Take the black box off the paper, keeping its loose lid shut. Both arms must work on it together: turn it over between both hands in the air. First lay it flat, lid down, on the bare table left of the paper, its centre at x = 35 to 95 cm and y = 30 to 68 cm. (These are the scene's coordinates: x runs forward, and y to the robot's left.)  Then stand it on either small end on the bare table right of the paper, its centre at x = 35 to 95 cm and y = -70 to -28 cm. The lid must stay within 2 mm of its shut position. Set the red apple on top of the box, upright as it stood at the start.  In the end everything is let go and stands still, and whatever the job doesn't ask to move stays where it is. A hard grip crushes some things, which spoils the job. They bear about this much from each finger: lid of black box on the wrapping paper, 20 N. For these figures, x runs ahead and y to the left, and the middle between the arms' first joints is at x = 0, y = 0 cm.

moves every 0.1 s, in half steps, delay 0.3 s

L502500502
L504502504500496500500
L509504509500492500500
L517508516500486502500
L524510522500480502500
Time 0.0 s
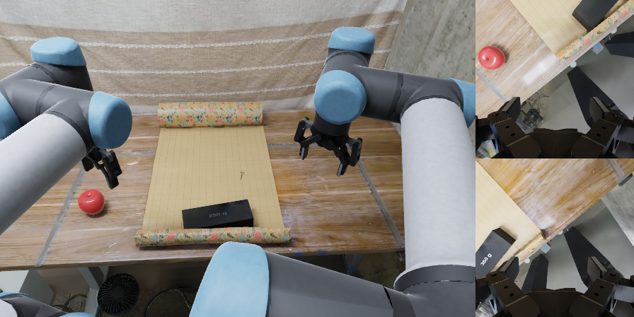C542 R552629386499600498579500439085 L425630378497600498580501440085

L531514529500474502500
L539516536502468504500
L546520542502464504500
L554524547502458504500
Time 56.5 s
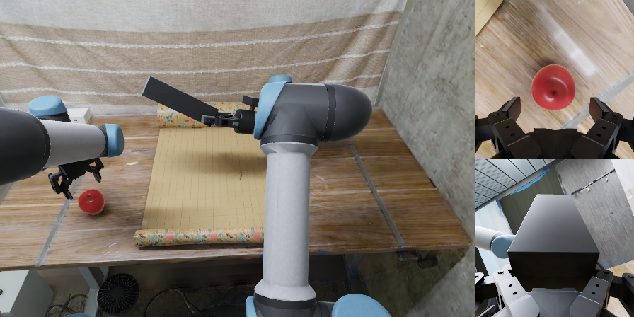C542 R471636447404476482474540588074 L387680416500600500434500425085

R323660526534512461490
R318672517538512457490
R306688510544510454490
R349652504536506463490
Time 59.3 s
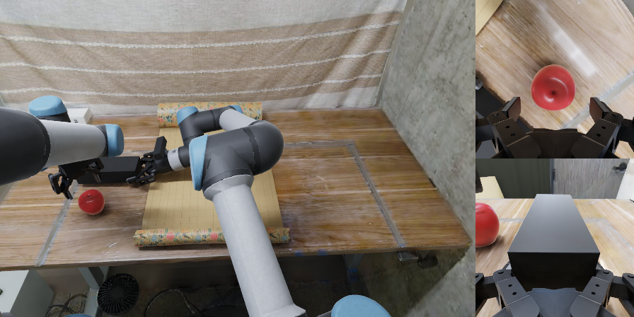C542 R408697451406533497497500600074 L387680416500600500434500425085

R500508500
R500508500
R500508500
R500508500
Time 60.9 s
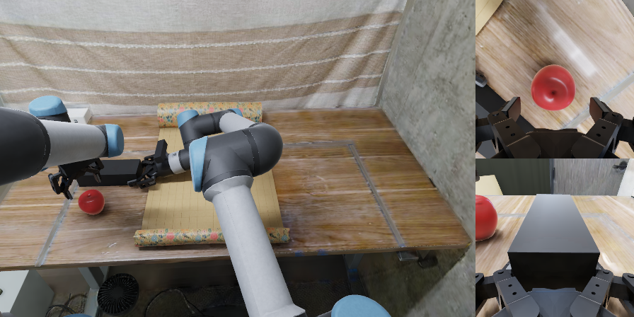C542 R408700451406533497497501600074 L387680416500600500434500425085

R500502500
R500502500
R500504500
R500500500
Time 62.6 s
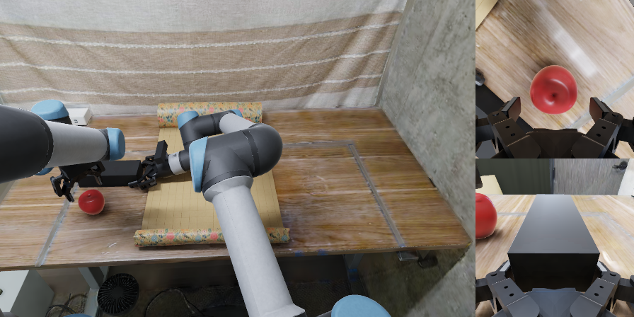C542 R408701451405532497497500600085 L387683416500600500434500425085

L502532500
L502528500
L502526500
L502524500
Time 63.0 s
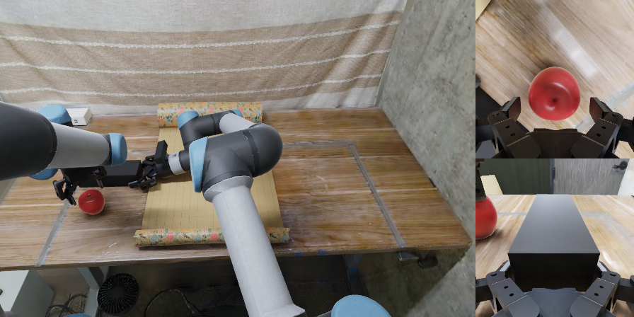C542 R408701451405532497497501600085 L387687416500600500434500425085

L502522500
L502520500
L502514500
L502512500
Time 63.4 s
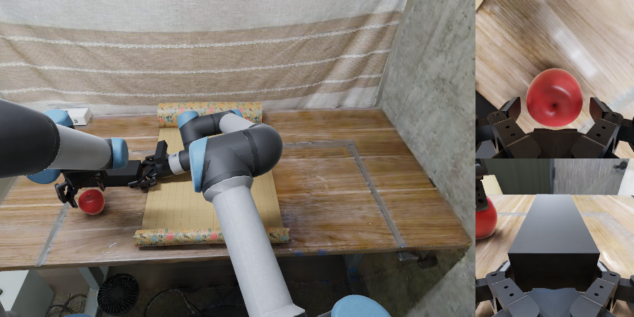C542 R408701451405532497497501600085 L387690416500600500434500425085

L500512500
L500512500
L500512500
L500512500
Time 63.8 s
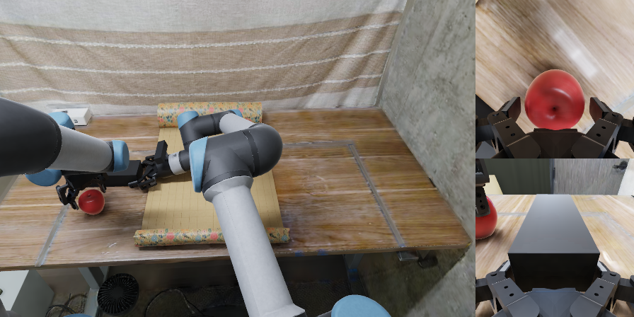C542 R408701451405532497497501600085 L387692416500600500434500425085

L500510500
L502510500
L502510500
L500510500
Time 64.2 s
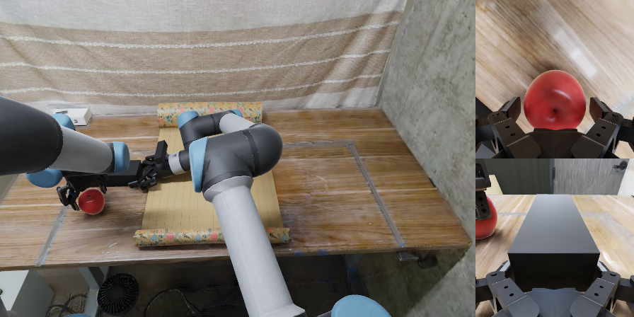C542 R408701451405532497497501600085 L387693416500600500434500425085

L500510500
L500508500
L500508498
L500508498
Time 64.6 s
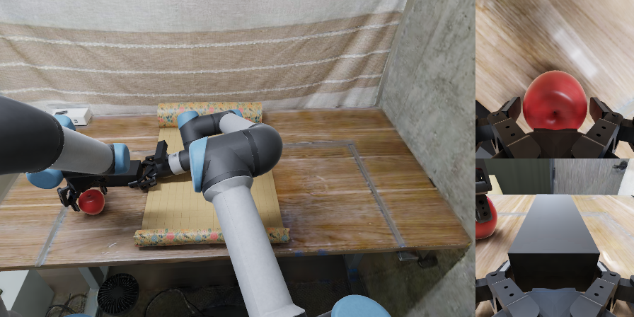C542 R408701451405532497497501600085 L387694416500600500434500425085

L500508498
L500510500
L500508500
L500506500
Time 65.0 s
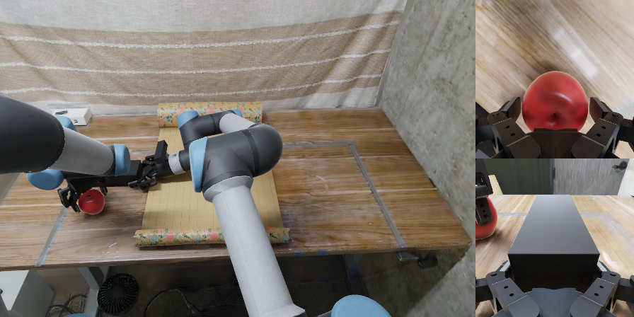C542 R408701451405532497497500600085 L387695416500600500434500425085

L500504500
hold
hold
hold
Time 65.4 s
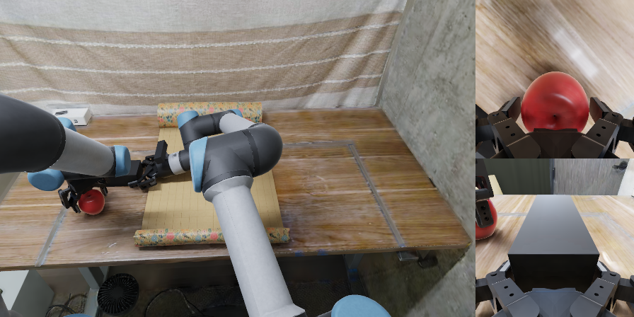C542 R408701451405532497497500600085 L387696416500600500434500425085

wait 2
R500500500500500500466 L500500500500500500466
R500500500500500500466 L500500500500500500466
R500500500500500500466 L500500500500500500466
hold
R500500500500500500477 L500500500500500500476
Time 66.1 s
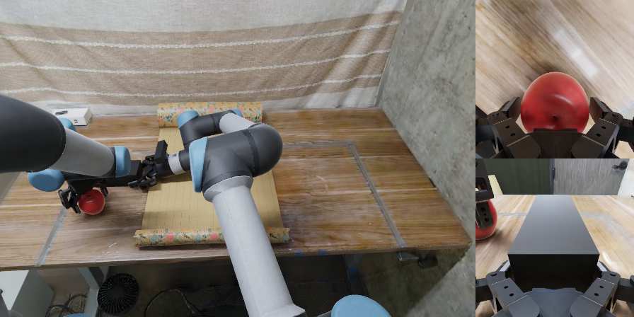C542 R408701451405532497497500600085 L387696416500600500434500425085

R500500500500500500477 L500500500500500500478
R500500500500500500477 L500500500500500500478
L500500500500500500478
hold
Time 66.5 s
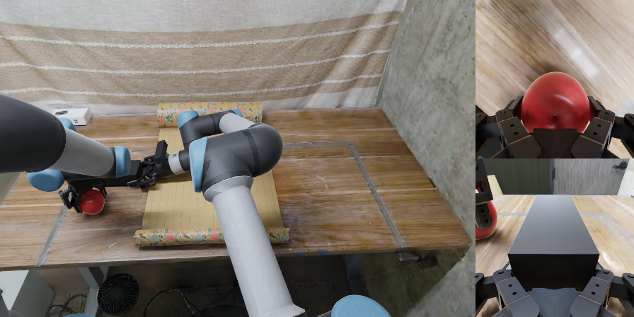C542 R408701451405532497497500600074 L387696416500600500434500425073

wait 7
R500496500 L500494500
R502490500 L500490500
R504478500 L500478500
R508466501 L500466500
R516450499500500496490 L500446502
R526436498501500494490 L500432502
R543424494501500486490 L504416504
R557416491500500478490 L505406507
R578412487501500468490 L513400509
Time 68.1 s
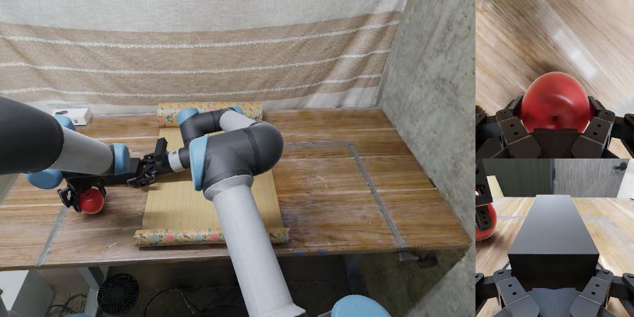C542 R408698451405533497497500600074 L387694416500600499434499425073

R596408485502500458490 L521398512
R612408480503500450490 L531398515
R625410475501498442490 L537398517
R635410474502498438490 L542398520
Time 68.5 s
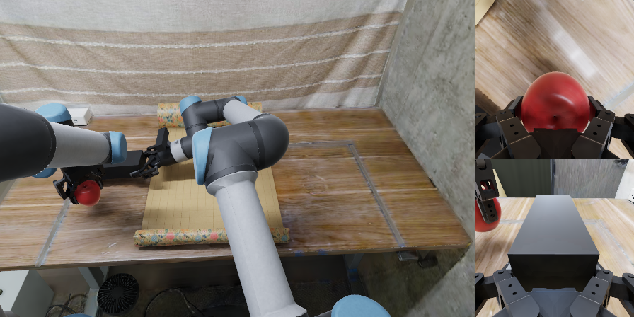C542 R413689451408539497497500600074 L388685416500600499434499425073

R639412471502498436490 L548398521
R643410471502498434490 L552398521
R643410469502498434490 L556398523
R645410469502498432490 L560398524
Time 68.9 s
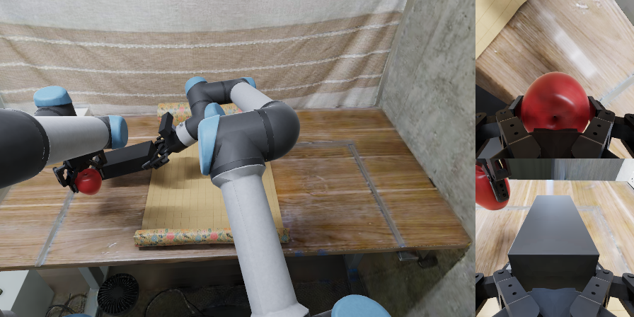C542 R428677448420560498497500600074 L392673418500600499434499425073

R645410469502498432490 L562398524
R645408471502498432490 L566398526
R645406473504498432490 L568398526
R645406473504498434490 L572398527
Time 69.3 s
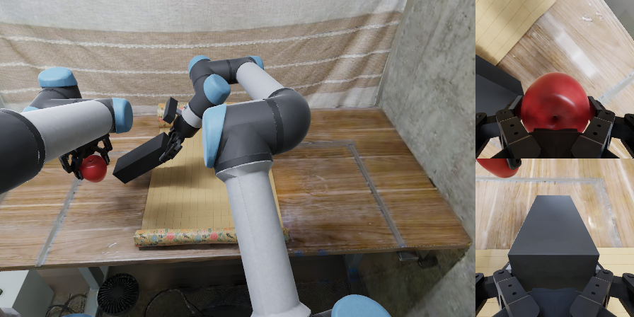C542 R445667445440580498496500600074 L398662420500600499434499425073

R645404473504498434490 L574398527
R643404473504498434490 L576398527
R643404473504498432490 L578398529
R641404473504500432490 L580398529
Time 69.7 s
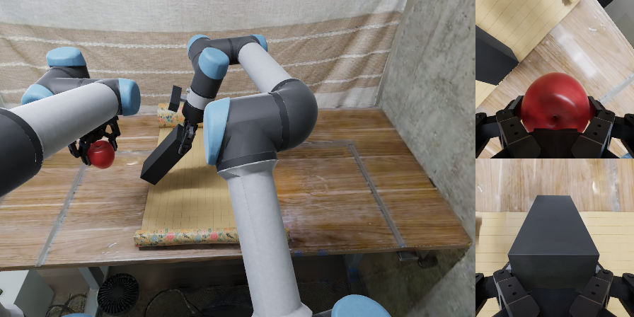C542 R462656441465594498495500600074 L406651423500600499434499425073

R641402473504500432490 L582398530
R635406474504500436490 L580402527
R629410476504498440490 L578406527
R612420478503498448490 L568418524
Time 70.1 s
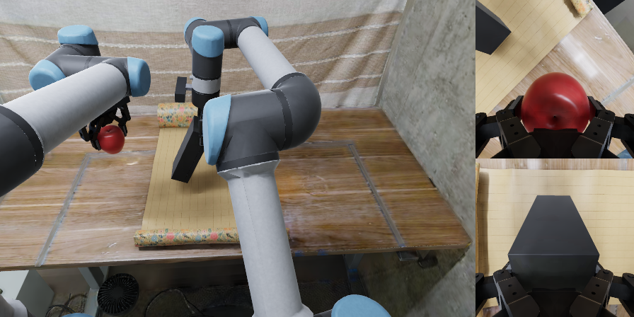C542 R477647438489599500494500600074 L414641426500600499434499425073

R598430481502498454490 L560428522
R574446485501500464490 L547444516
R555460489501500472490 L535458513
R535474493502500482490 L523470508
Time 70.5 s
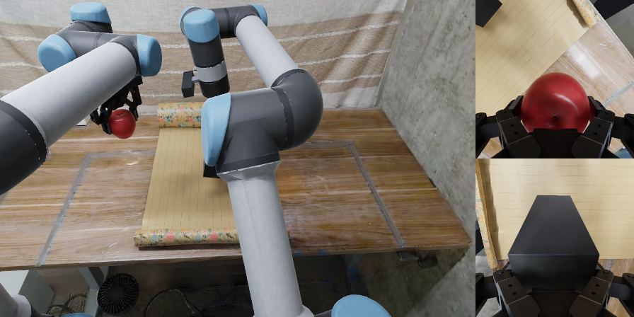C542 R494636435515599501494500600074 L423630429500600499434499425073

R520484496501500490490 L516480505
R512492497 L510488503
R506496497 L506492503
R504498496 L504494502
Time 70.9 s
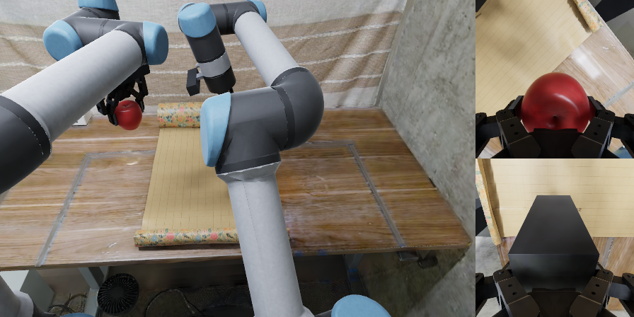C542 R502630434530595502494500600074 L429624431500600500434499425073

L502496502
hold
hold
hold
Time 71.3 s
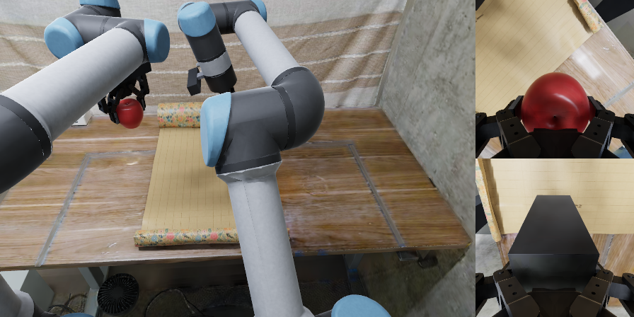C542 R503629434531595502494500600074 L430623431500600500434500425073

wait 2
R517508512
R563530534
R631560562
R707592584
R682580571
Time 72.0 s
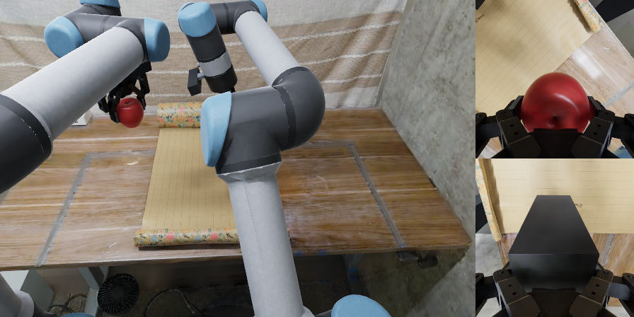C542 R504629434531595502494500600074 L430623432500600500434500425073

R731598570
R764608557
R717588540
R735592526
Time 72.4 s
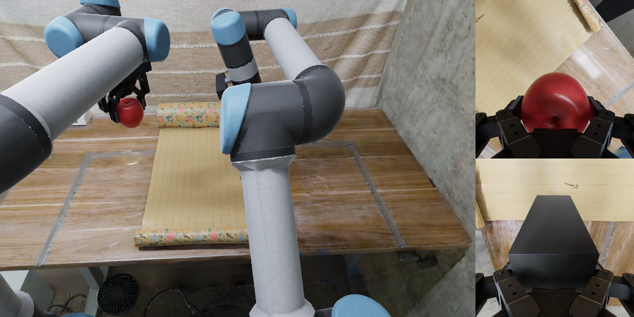C542 R523638442531595502494500600074 L430623432500600500434500425073

R720586510
R687574501
R635552498
R583532496
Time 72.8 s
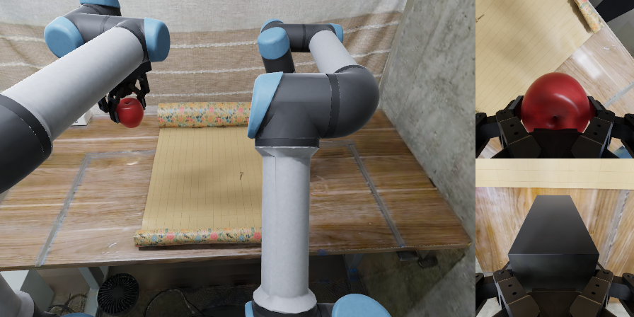C542 R548648448531595502494500600074 L430623432500600500434500425073

R542518498
R520508500
R508504501
hold
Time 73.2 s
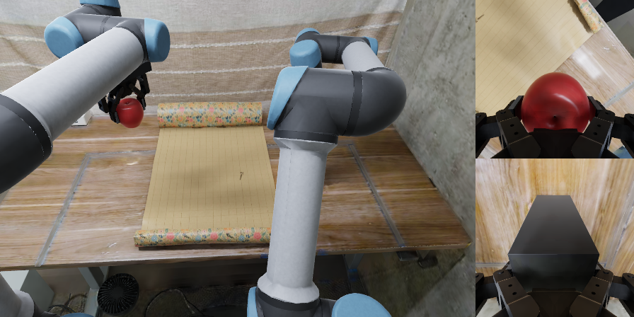C542 R570656448532595502494500600074 L430623432500600500434500425073

hold
hold
hold
hold
